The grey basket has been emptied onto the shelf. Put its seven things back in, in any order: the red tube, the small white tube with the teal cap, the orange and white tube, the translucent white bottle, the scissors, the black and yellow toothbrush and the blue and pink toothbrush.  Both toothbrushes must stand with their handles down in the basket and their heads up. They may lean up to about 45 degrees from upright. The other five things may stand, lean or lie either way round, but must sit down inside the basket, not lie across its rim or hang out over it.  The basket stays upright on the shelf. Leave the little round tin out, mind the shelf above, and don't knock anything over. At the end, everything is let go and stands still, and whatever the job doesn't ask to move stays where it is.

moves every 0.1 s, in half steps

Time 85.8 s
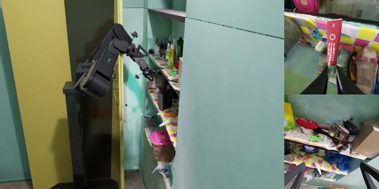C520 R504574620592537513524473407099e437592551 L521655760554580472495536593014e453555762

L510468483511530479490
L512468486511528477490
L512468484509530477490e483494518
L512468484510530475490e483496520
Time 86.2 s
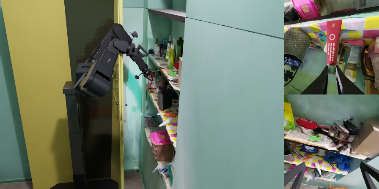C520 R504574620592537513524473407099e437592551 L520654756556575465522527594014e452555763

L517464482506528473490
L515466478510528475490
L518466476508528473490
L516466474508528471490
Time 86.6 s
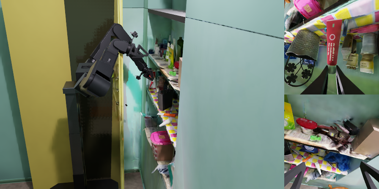C520 R504574620592537513524473407099e437592551 L521651751559568457546516588014e451555765

L516468474506524471490
L512470469507524469490
L509472465505524468490
L504476456502520470490
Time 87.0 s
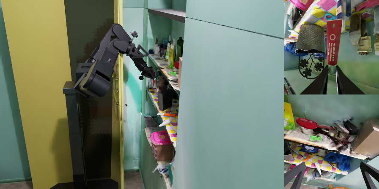C520 R504574620592537513524473407099e437592551 L524645745566555450561498579014e450555765

L505476452501516468490
L502478444499514467490
L501482437497510467490
L502484430494504469490
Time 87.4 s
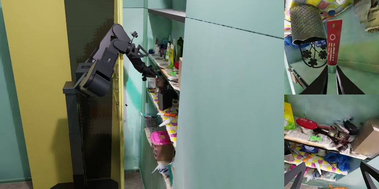C520 R504574620592537513524473407099e437592551 L527639737577534446562481576014e451555765

L501484419492500471490
L502482413487494478490e523510481
L502484413484490484490e525512483
L497486433487494490490
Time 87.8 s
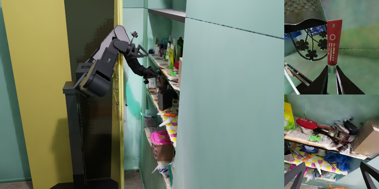C520 R504574620592537513524473407099e437592551 L529634724586514451551478583014e455557762

L498490431488492498490
L506478428482482497490
L501484423486494498490e520512485
L499490425487494506490e516512490
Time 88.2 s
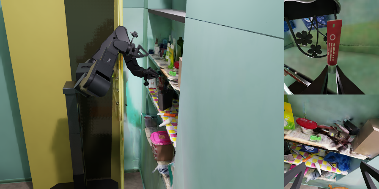C520 R504574620592537513524473407099e437592551 L530631713592510462539486591014e458558757

L504488444482486512490
L505480440485492506490
L506484446489494507490
L506488454491494509490e510510497
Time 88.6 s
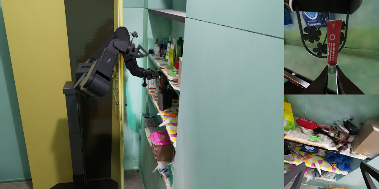C520 R504574620592537513524473407099e437592551 L530629705594514469531497595013e460558755

L511488465491494507490e511514508
L508490469487496506490
L510490487493494503490
L511484481496496501490
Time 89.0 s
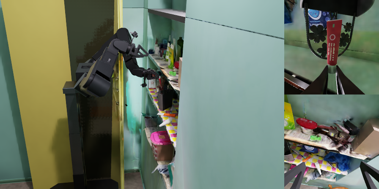C520 R504574620592537513524473407099e437592551 L530629702594518472527504596013e461560756

L509488479495496505490e507510507
L508484473493498503490e509512509
L508490475489498505490
L511494493495496503490
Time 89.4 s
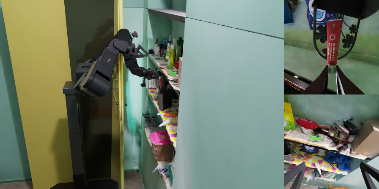C520 R504574620592537513524473407099e437592551 L530628698594522473525508596013e462561757

L511490495
L507490495
L507492495
L507492495
L507492495
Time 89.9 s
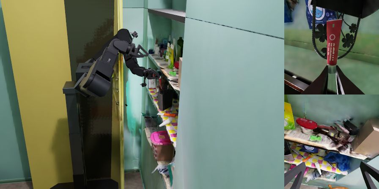C520 R504574620592537513524473407099e437592551 L531628698594521474525509597013e462561757

L507492497
L503496496
L501496496
hold
hold
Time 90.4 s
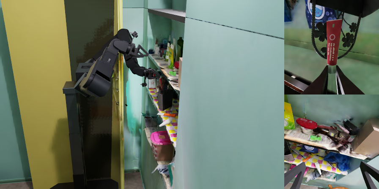C520 R504574620592537513524473407099e437592551 L531627698594521474524509597013e462561757

hold
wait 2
L503526505
L505552509
L505582511
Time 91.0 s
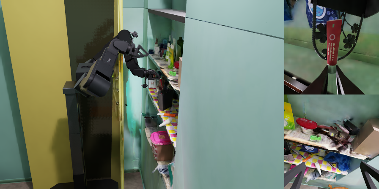C520 R504574620592537513524473407099e437592551 L532631697595519473525510596013e465564757

L502594514503500505490e549568511
L502564512e534554517
L500552512
L503534510
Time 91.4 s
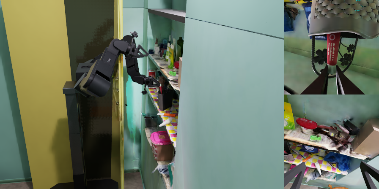C520 R504574620592537513524473407099e437592551 L532643698594520472526509596013e472574757

L504536513
L502542512e520542519
L502532512e515536520
L500526512
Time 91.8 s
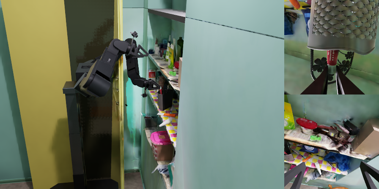C520 R504574620592537513524473407099e437592551 L532649698594521473526508596013e475579758

L503516510
L503518508
L503522510
L501524510
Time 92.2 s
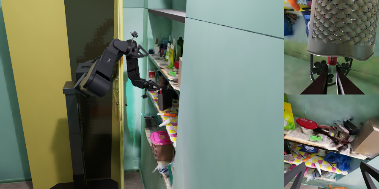C520 R504574620592537513524473407099e437592551 L532650698594520473526509596013e476582759

L501522510e508526515
L501518508e506522515
L501512510
L503502510
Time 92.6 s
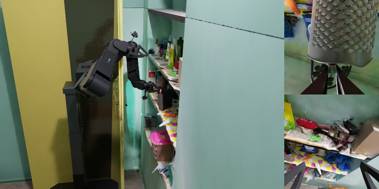C520 R504574620592537513524473407099e437592551 L532653698594521472526508596013e477584759

L503500510
L503500510
L503500510
L501502508
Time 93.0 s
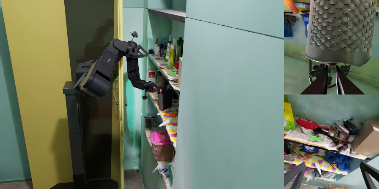C520 R504574620592537513524473407099e437592551 L532653699594520473526508596013e477584760

L499502504
hold
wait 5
L498502500500500502514
L500502500500500502514
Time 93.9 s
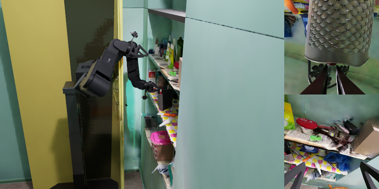C520 R504574620592537513524473407099e437592551 L533653700594521473525509596019e477584761

L500500500500500500512
hold
hold
hold
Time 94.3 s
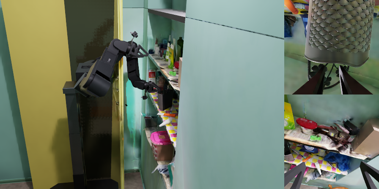C520 R504574620592537513524473407099e437592551 L533653700594521473525509596026e477584761

hold
L486496502
L471494504
L456498512501496506500
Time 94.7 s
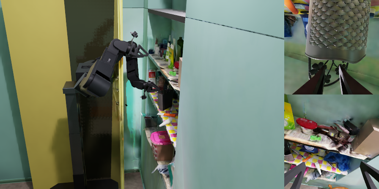C520 R504574620592537513524473407099e437592551 L530653701595522475523508597026e476584762

L449498517500494512500
L460510525501488520500
L475520535503482525500
L491522537505480523500
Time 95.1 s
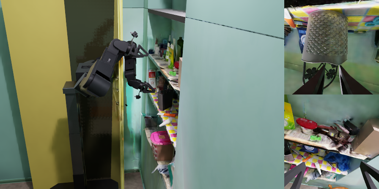C520 R504574620592537513524473407099e437592551 L522659708591539487510510599026e475584765

L496528544504478527500
L511526548503476525500
L523526554503472523500
L531526555505472521500
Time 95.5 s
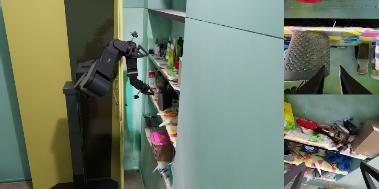C520 R504574620592537513524473407099e437592551 L522668717582558502492507599026e475584766

L531524549506476517500
L527516538505480511500
L520518533505484511500
L516520529502486512500
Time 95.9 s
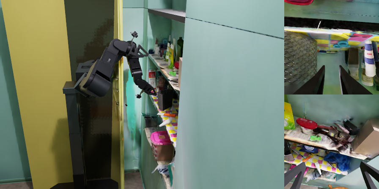C520 R504574620592537513524473407099e437592551 L526671723575565512480505598026e475585766

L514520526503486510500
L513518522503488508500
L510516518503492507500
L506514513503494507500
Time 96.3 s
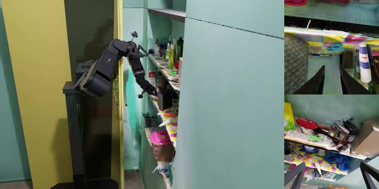C520 R504574620592537513524473407099e437592551 L528673727571569518473503596026e475585766

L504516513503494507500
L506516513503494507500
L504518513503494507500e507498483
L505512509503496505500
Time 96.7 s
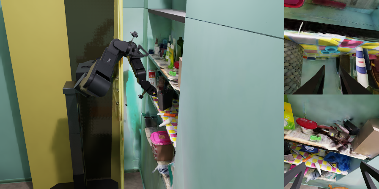C520 R504574620592537513524473407099e437592551 L528676729567572520469502595026e476586765

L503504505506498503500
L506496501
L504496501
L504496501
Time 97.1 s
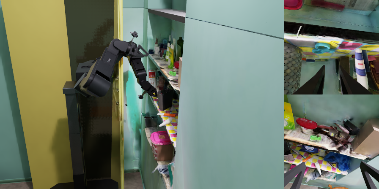C520 R504574620592537513524473407099e437592551 L528676729566572521468501595026e476586764

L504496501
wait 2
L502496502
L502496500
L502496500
